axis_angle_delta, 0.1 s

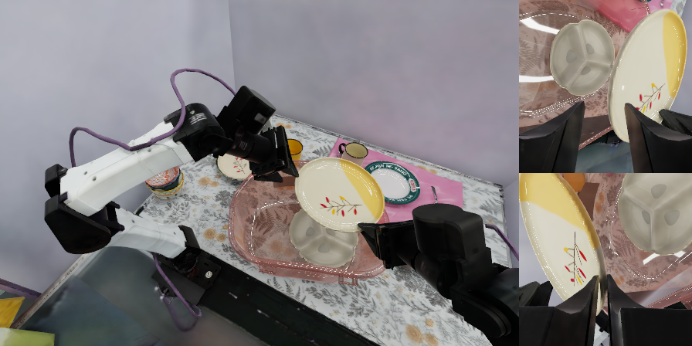R 195 -94 258, 68 35 -64, -47 -47 -75, 7. L 230 114 288, 61 -40 -68, 21 -74 63, 42. Camera -123 4 726, 57 29 -77, 46 -89 1

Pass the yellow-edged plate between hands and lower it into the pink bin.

right position: 0.1 -0.6 -2.4; rotation: -0.92 0.32 -0.21 4.8; gripper: 0.0
left position: -0.4 0.5 -1.2; rotation: 0.76 0.54 -0.35 2.8; gripper: 4.3
